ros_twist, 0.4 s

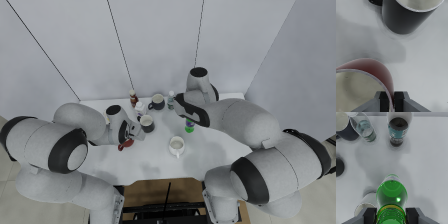R 374 -181 267, 0 0 -100, 0 -100 0, 32. L 310 170 104, -6 -10 -99, -38 -92 11, 5. Camera -151 -41 1105, 53 -1 -85, -6 -100 -2

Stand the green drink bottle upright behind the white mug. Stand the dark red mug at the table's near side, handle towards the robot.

right_twist: {linear: {x: 0.000, y: 0.000, z: 0.000}, angular: {x: 0.00, y: 0.00, z: 0.00}}
right_gripper: {position: 0.000}
left_twist: {linear: {x: -0.069, y: -0.050, z: -0.024}, angular: {x: 0.00, y: 0.00, z: 0.35}}
left_gripper: {position: 0.000}
